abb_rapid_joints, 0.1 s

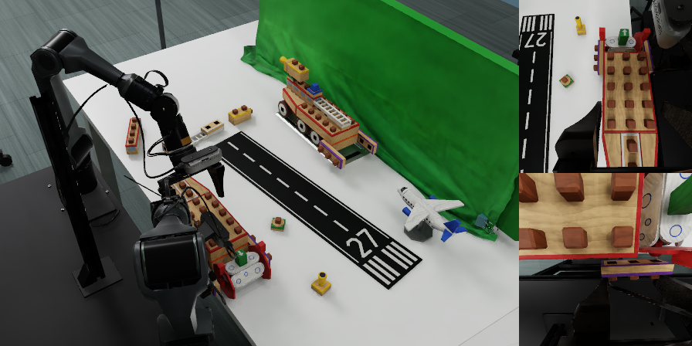R joints 67 68 -28 -9 51 71, 88 -162 51, 14 1 -99, 1 -100 -1, 77. L joints -50 89 -56 -34 39 63, 178 -25 114, 1 -54 -84, -100 -2 0, 99. Camera -192 -832 994, 41 62 -67, 84 -55 0
T_ROB_R: MoveAbsJ [67.0,68.0,-27.5,-9.3,50.6,71.2], vmax, fine, tool0;
T_ROB_R: g_MoveTo 76.5;
T_ROB_L: MoveAbsJ [-49.6,89.4,-56.2,-34.0,39.4,63.1], vmax, fine, tool0;
T_ROB_L: g_MoveTo 98.9;

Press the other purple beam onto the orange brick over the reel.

T_ROB_R: MoveAbsJ [67.4,68.7,-27.8,-9.4,51.1,71.5], vmax, fine, tool0;
T_ROB_R: g_MoveTo 35.0;
T_ROB_L: g_MoveTo 99.8;
